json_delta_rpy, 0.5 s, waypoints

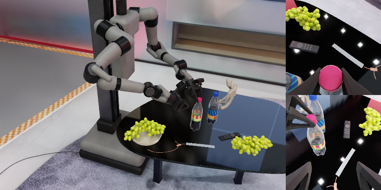R 471 -182 296, 57 61 -56, 74 -68 1, 64. L 527 -24 230, 64 -49 -59, -61 -79 0, 29. Base. Camera 745 -1478 1247, -30 77 -56, 93 37 0

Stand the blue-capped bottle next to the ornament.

{"right": {"position": {"x": -13.7, "y": -14.8, "z": -1.2}, "rotation": {"roll": -0.3, "pitch": 0.6, "yaw": 1.3}, "grip": 0.72}, "left": {"position": {"x": 3.2, "y": -3.0, "z": -1.9}, "rotation": {"roll": -0.7, "pitch": -1.1, "yaw": 0.0}, "grip": 0.72}, "base": {"forward": -0.1, "left": 0.0, "turn_left": 0.0}}
